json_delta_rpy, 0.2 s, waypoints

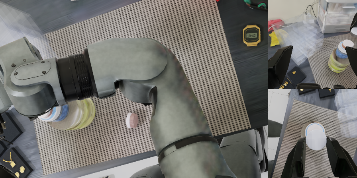R 213 134 194, -15 49 -86, 97 26 -3, 29. L 152 283 225, 90 -34 -27, -35 -94 3, 82. Camera 90 -226 771, 16 30 -94, -24 -91 -33

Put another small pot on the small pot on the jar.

{"right": {"position": {"x": -1.2, "y": 6.7, "z": -8.3}, "rotation": {"roll": -0.6, "pitch": -0.5, "yaw": -0.4}, "grip": 0.22}, "left": {"position": {"x": 0.0, "y": -0.1, "z": 0.0}, "rotation": {"roll": 0.0, "pitch": 0.0, "yaw": -0.1}}}
